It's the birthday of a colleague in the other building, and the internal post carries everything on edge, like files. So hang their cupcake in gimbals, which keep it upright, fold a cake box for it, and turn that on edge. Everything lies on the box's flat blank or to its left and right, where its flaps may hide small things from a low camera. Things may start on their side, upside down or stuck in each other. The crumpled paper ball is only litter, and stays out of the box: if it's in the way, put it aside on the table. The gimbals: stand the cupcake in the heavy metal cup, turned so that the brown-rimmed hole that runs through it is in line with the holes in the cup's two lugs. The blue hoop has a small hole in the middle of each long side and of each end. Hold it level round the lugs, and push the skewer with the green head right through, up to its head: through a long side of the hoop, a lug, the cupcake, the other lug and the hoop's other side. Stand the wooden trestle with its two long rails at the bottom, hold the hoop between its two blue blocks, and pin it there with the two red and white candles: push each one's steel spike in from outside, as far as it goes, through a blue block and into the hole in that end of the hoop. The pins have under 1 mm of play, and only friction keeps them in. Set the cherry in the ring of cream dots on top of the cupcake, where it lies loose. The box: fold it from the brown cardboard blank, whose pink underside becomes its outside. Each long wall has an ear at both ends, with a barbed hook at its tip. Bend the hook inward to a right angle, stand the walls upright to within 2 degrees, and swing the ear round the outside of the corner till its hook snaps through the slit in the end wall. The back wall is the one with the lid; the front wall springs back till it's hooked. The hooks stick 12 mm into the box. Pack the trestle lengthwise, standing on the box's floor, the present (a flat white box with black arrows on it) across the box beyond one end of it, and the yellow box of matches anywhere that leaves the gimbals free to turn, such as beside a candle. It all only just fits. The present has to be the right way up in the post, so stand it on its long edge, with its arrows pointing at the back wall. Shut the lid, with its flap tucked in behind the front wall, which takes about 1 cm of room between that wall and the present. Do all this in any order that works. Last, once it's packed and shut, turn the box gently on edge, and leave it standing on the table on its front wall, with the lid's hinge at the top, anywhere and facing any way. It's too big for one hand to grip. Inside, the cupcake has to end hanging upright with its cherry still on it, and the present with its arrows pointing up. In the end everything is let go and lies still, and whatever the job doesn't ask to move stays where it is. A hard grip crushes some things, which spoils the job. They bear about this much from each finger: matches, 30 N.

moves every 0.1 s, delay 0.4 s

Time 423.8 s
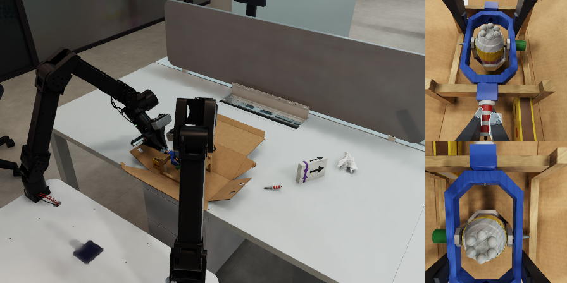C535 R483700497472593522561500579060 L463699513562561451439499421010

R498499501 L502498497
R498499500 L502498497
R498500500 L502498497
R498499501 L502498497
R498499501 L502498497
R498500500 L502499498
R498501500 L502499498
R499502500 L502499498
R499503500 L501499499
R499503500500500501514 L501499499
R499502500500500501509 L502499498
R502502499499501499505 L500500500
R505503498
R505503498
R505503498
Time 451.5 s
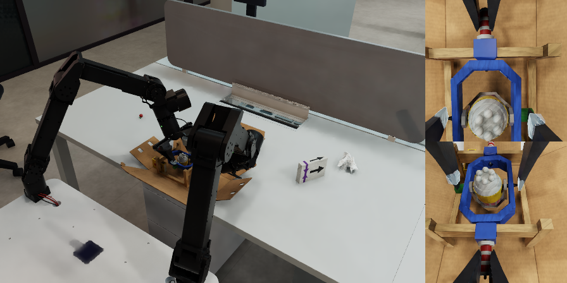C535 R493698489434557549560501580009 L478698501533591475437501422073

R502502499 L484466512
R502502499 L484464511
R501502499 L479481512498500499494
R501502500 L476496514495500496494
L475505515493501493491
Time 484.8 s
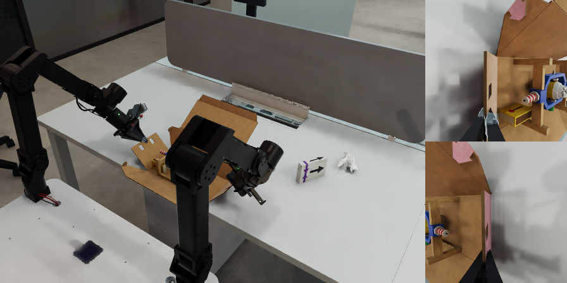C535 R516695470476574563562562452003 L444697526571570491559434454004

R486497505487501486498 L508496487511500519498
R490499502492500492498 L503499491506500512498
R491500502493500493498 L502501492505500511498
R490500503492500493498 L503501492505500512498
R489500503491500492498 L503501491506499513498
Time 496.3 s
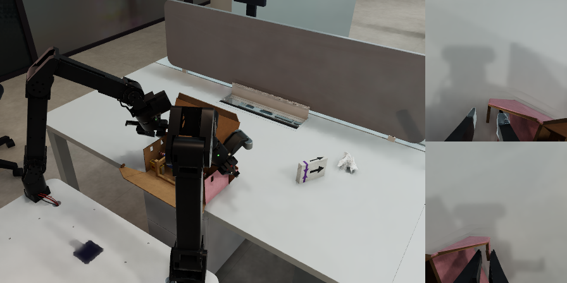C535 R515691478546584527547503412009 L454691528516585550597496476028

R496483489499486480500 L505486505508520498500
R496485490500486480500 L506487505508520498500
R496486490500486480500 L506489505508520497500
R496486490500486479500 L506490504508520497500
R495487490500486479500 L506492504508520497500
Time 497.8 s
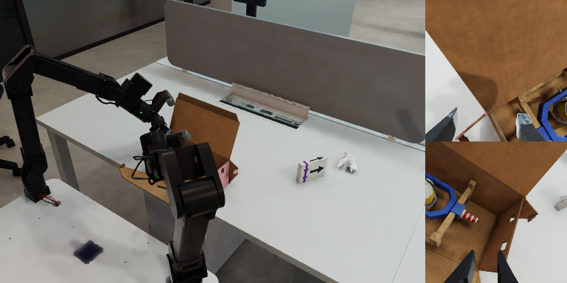C535 R489681469547555569587459474021 L464684527563574522537496407053

R493494492502488482500 L500494504
R493496492502488482500 L500494504
R493498493502488482500 L500495504
R492501493502488483500 L500497502
R491503493501487483500 L500498502
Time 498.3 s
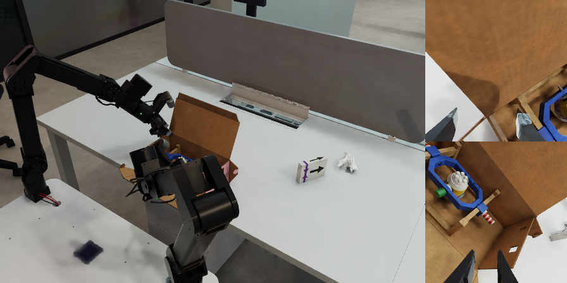C535 R479681465535545582578438501021 L465685527565573520532498405053

R490507494501487484500 L500498501
R490511494502487484500
R491517495502488485500
R493517496502490487500
R495512498503493490500
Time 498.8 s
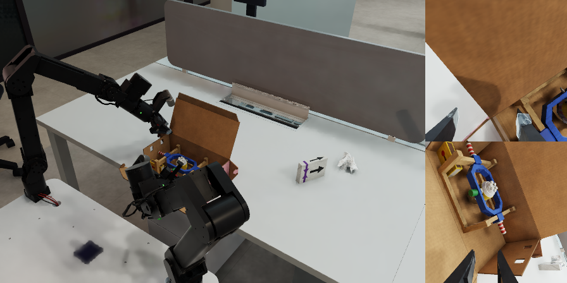C535 R472684461521539590561423519021 L465684527565572522533499405053

R498508499503495492500
R500506500503497493500
R501505500503499494500
R503503501503500495500
R504502501503501496500
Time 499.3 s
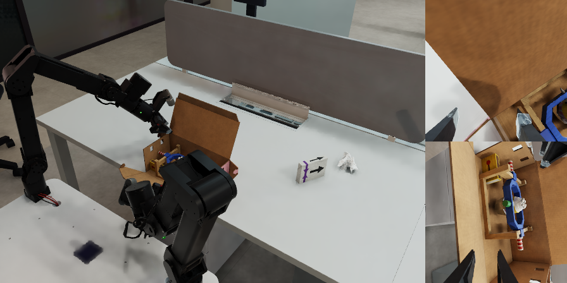C535 R464695457505537593538413533021 L465684528566572523533500406053

R505502501502501496500
R505503501502501496500
R506506499500501495500
R508509498499502494500
R509510497497502494500
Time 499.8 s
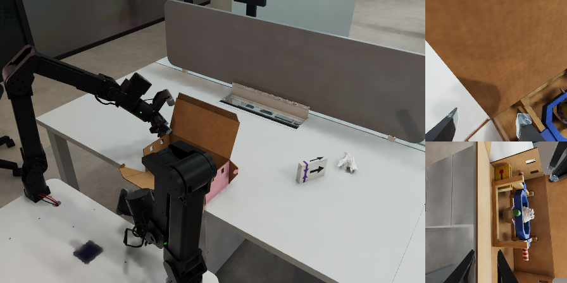C535 R461698457499535594530411534021 L465684528566572523533500406053

R510511497496503494500
R511512496495503493500
R511512496496503494500
R511512496496503494500
R511512496495503494500
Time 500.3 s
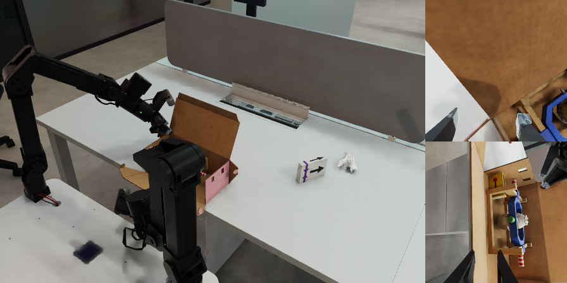C535 R460697458497530595530409530021 L465684528566572523533500406053

R511512496495503493500
R512512496495503493500
R512512496495503494500
R512512496495503494500
R511511496496503494500
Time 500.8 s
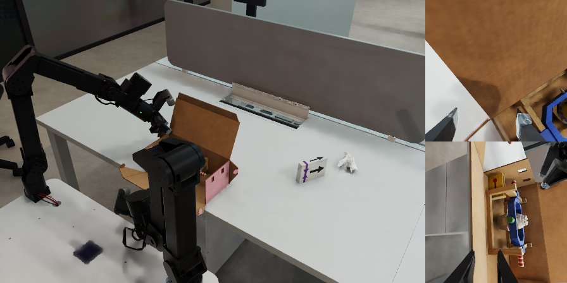C535 R459697458496530595530409530021 L465684528566572523533500406053

R511511496496503494500
R511511496496503494500
R511509497493503496514
R511506499490503498514
R511503501489504500522
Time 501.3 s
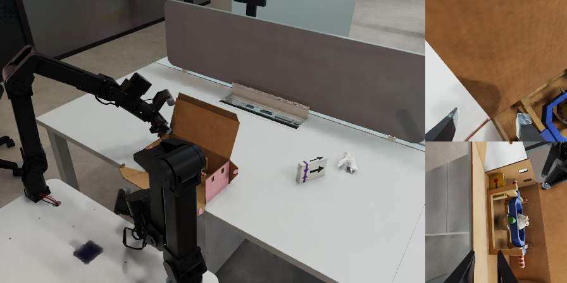C535 R459697458496531595530410530021 L465684528566572523533500406053

R508497504491504503515
R506498509495504503510
R506501513498503502500
R505500517500503501500
R503496520502503502500
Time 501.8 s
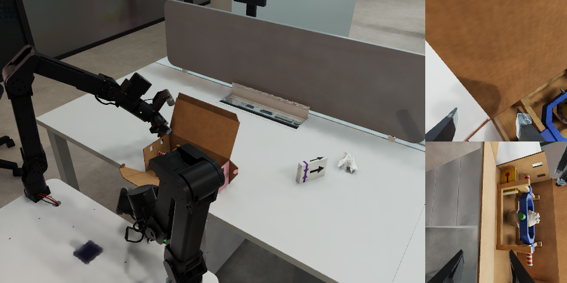C535 R461699457496542591530414541044 L465684528566572523533500406053

R503495520503503502500
R504495519503503501500
R504493514503503501487
R504491509503503501488
R505491507502503501478
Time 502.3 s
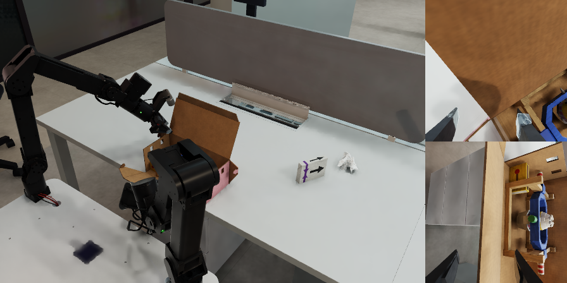C535 R461702461495549587532418547050 L465684528566572523533500406053

R506491506502503501484
R506491505501504501476
R506492505501504501484
R506491506502504501483
R506491507503504501491
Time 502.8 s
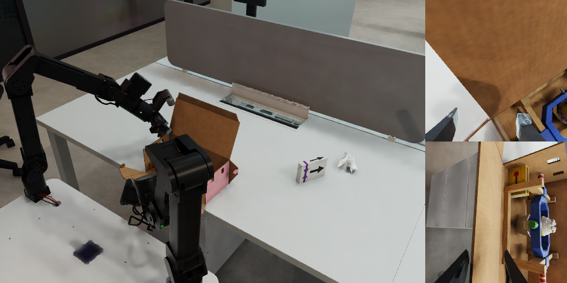C535 R461703465494550587533419549028 L465684528566572523533500406053

R506492506503504500495
R506495504502504500500
R505496503502503500500
R504498501
R503500501
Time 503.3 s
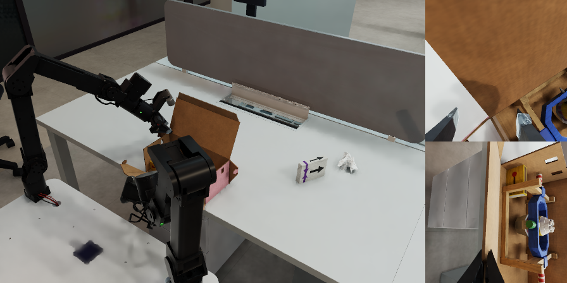C535 R461702465494550586534420549004 L465684528566572523533500406053

R503501500
R505497503494501504497
R507493505487501508497
R506494505483500511498
R506494504482499511498
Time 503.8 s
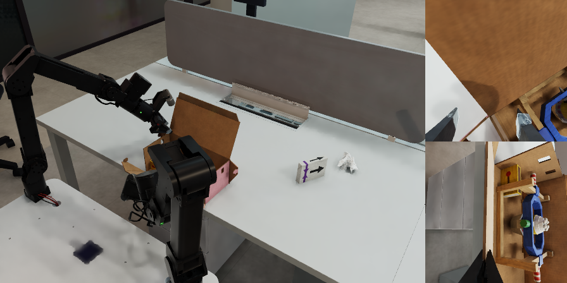C535 R462700467495548587536419547003 L465684528566572523533500406053

R506495505482499512498
R506496505482499512498
R506497505482499512498
R506497505482499512498
R506498505482499512498
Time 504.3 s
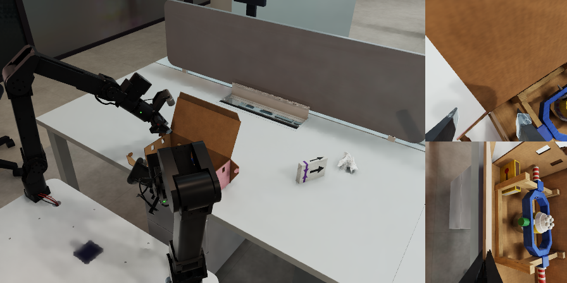C535 R465696470487563576548437560002 L465684528566572523533500406053

R506499505482499512498
R503501502489499507498
R502502501490499507498
R504502502489499507498
R504502502488499507498
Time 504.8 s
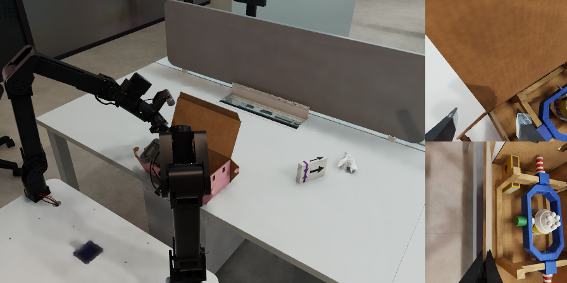C535 R469692475472577558559466573002 L465684528566572523533500406053

R502503499492499504498
R502504499493499504498
R503505500491499505498
R503505501490499506498
R503506501490499506498
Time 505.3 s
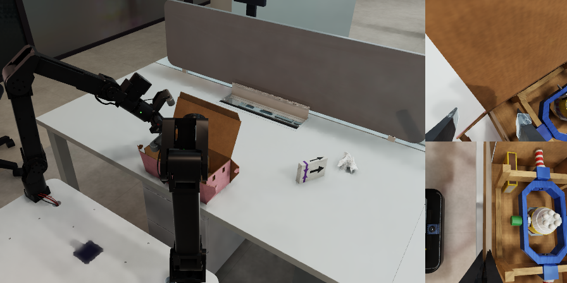C535 R471691478463581546562484577002 L465684528566572523533500406053

R501506499493499504498
R500506496496499501498
R499506495
R499506496
R499506496
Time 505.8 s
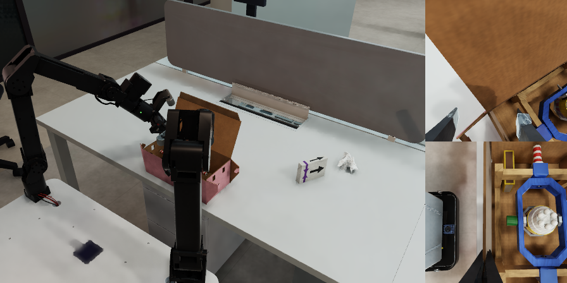C535 R473691480456582537563498578002 L465684528566572523533500406053

R499507495
R499506495
R499506496
R499506496
R499506496
R499506496
R499506495
R499506496
R499506496 L502507500
R499506496 L504514500
R499506496 L505520500
R499506496 L505520500499501500500
R499506496 L504512500
R499506496 L501506498500500500491
R499506496 L497504495499499500491
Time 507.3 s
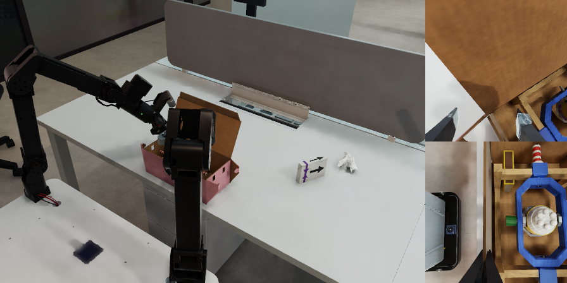C535 R473691480455582537563499578002 L465686528566572523533500406053

R500506496 L497504496499494501491
R500506496 L497503496498489502495
R499506496 L496503496497487503490
R499506496 L496503496495486504492
R499506496 L495503496495486504489
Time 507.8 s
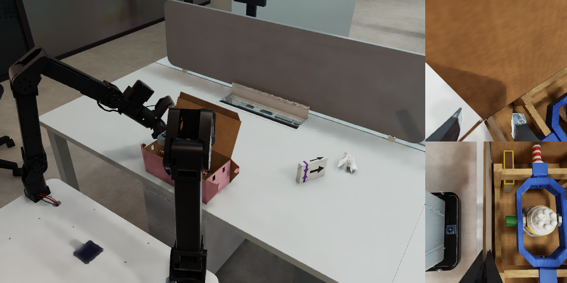C535 R473691480455582537563499578002 L466690528565572523533500406045

R499506496 L495504496496486503492
R499506496 L495505496496486503489
R499506496 L495505495495486504493
R499506496 L495506495495488504494
R499506496 L496507495496490503500
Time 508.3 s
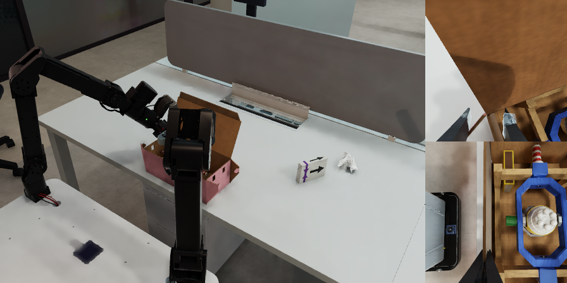C535 R473691480455582537563499578002 L465689528557574535551500414031

R499506496 L497507494496492503500
R499506496 L497508494496493503500
R499506496 L497508494496493503495
R500506496 L497508493496493503495
R500506496 L497508493496494503494
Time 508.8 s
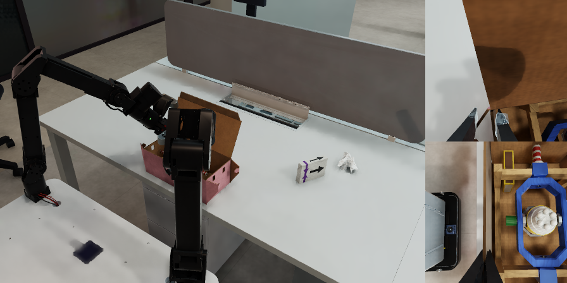C535 R473691480455582537563499578002 L463688528546577543569500427019

R499506496 L497508492496494503500
R499506496 L499508491496497502495
R499506496 L499508490496499502495
R499506496 L499508491496501502489
R499506496 L498508492497501503491
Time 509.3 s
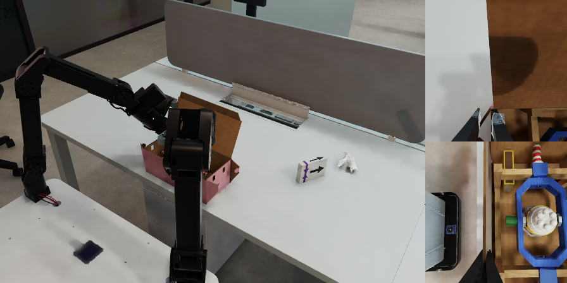C535 R473691480455582537563499578002 L463688528540578547576500436013

R499506496 L498509493497501503494
R500506496 L497509493497501503494
R500506496 L497509493497501503494
R500506496 L496508495498501503500
R500506496 L497508495498501503500
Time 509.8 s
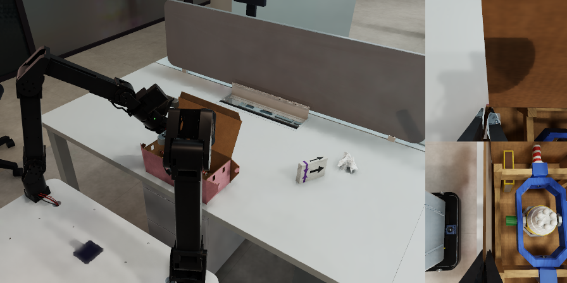C535 R473691480455581537563499578002 L463688527539579548579499439007

R500506496 L497507495498501502500
R500506496 L497507495498501502496
R500506496 L497507495498501502496
R500506496 L497507495498501502496
R500506496 L497507495497501502496
R500506496 L497507495497501502496
R500506496 L497506495497501502496
R500506496 L498506496498501501496
